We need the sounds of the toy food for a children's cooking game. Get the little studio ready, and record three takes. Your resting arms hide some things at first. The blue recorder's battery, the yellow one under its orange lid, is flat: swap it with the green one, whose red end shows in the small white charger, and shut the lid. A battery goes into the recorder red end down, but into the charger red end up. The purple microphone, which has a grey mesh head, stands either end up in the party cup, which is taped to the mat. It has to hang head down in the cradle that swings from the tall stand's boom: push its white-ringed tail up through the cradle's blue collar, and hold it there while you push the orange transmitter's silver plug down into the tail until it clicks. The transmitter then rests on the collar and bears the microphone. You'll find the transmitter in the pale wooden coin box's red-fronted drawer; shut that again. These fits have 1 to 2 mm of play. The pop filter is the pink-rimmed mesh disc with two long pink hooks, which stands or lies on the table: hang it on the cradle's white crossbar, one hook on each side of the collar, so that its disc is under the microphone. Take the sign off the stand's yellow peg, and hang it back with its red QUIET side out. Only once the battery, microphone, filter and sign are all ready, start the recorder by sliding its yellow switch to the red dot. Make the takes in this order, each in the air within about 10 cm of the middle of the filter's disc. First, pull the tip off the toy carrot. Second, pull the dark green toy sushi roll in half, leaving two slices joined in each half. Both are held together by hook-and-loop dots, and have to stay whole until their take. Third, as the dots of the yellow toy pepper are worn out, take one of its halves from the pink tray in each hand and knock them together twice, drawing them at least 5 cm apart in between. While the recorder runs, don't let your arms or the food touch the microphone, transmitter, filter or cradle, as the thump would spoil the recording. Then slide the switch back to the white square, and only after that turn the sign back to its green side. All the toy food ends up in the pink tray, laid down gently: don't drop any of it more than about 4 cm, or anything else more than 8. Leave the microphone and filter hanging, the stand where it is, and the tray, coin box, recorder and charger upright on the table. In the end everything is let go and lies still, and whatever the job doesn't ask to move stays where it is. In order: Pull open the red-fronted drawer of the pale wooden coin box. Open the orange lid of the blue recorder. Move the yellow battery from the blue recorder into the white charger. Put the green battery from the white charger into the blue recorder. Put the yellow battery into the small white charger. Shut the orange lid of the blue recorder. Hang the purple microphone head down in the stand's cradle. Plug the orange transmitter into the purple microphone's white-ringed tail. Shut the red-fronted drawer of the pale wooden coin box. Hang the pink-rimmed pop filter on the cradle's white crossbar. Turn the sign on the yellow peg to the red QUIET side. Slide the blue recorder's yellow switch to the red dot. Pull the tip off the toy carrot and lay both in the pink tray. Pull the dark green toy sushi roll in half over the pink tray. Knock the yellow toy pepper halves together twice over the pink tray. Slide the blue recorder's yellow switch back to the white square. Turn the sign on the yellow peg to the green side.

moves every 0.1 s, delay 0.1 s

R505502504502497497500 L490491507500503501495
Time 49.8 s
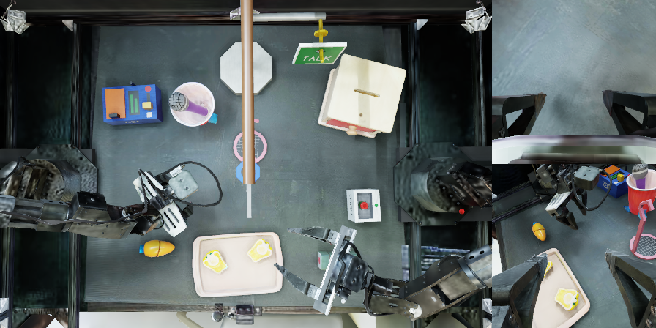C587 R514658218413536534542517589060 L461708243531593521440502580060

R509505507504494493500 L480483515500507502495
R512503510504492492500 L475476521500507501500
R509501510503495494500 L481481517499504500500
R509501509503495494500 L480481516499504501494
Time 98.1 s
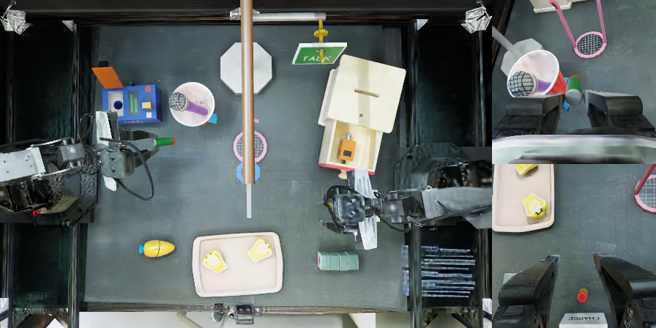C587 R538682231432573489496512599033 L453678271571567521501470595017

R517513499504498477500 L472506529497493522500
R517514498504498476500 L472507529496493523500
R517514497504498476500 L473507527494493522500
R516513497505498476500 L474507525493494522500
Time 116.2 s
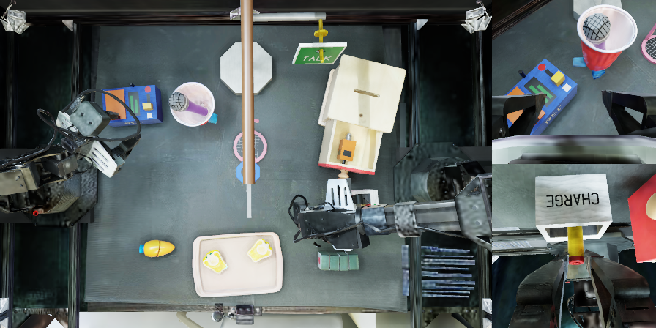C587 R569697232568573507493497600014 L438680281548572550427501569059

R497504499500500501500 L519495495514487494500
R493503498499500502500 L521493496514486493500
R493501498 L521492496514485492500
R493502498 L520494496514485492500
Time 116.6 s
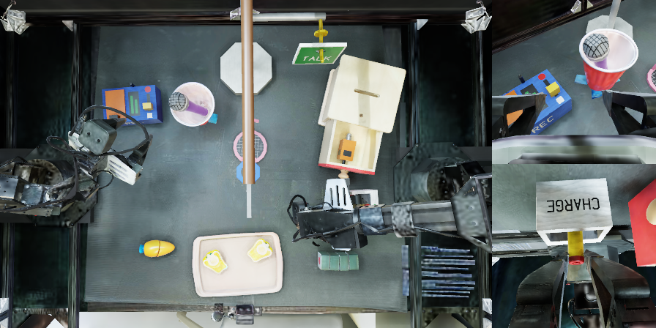C587 R568698231568573507493497600014 L443678280542560568415500552059

R498503499499500504500 L519496497514485492500
R504505500498500507500 L519497497513484492500
R505503501498499506500 L519499497513484492500
R503500500498499503500 L520499497513484491500
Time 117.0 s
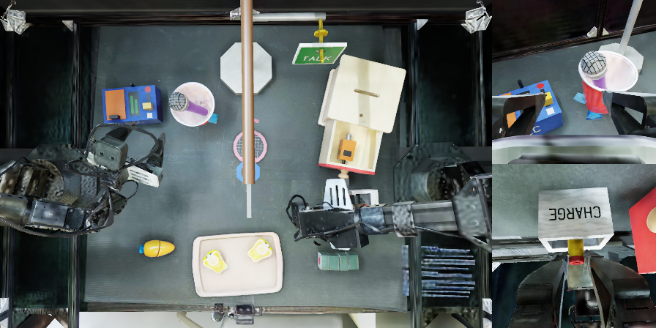C587 R568700231565576506494497600014 L449678280530546584405503532059

L519500498512484491500
R500498500 L519501498512484491500
R500498500 L519501498512484491500
R500498500 L517502499512483491500
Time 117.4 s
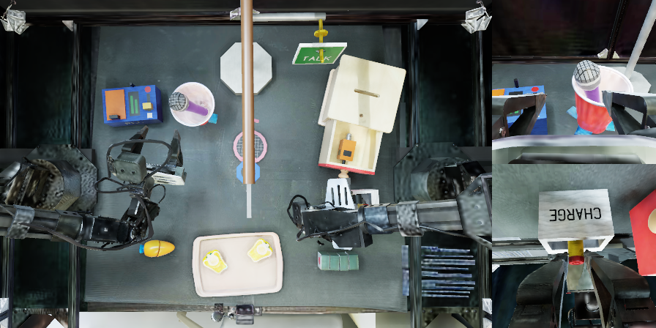C587 R568700231564577506493498600014 L455679279515531594401511512059

R500498500 L515502501512483491500
L514501503512482490500
L513501505511482490500
L511501506511482491500
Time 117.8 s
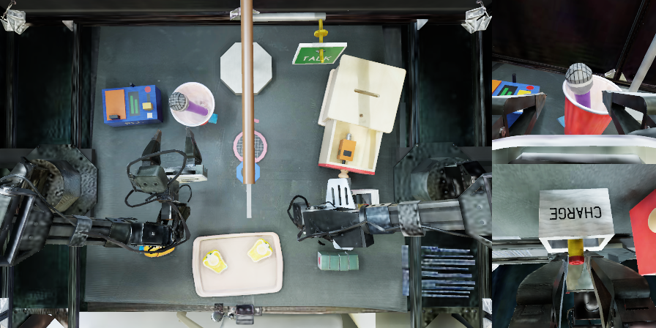C587 R568700231563577506493498600014 L460681279497517598403521493059

L506501510508489494500
L501500512504495497500
L500499512
L500498510
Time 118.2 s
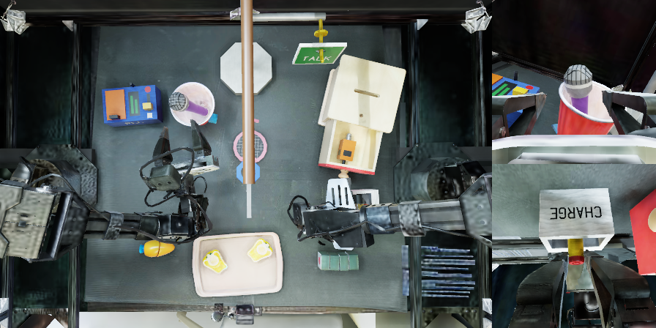C587 R568700231563577506493498600014 L462683283485510598406528483059

L500498508
L500498507
L499498506
L498498507
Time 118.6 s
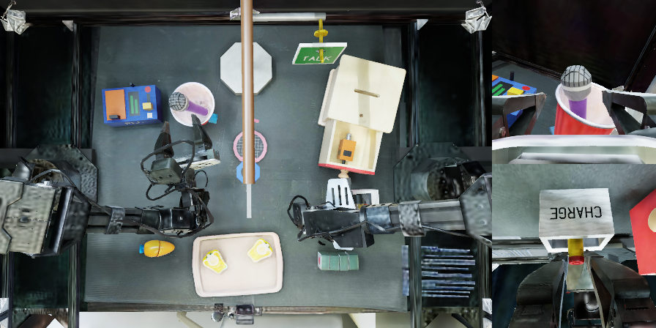C587 R568700231563577506493498600014 L462683286485511598406529482059

L498499507
L498499505
L498497503
L498497501
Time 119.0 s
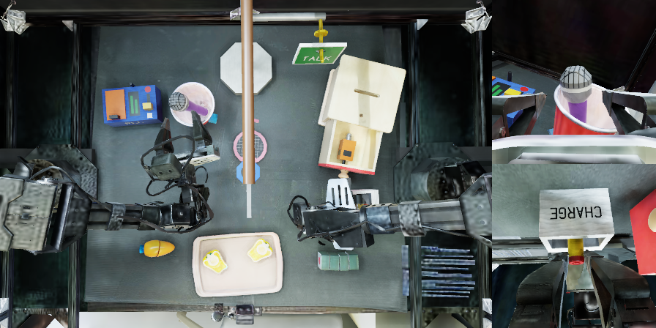C587 R568700231563577506493498600014 L462684288485511598406529482059

L498497501
L499496501
L499497501
L499497500
L499497500
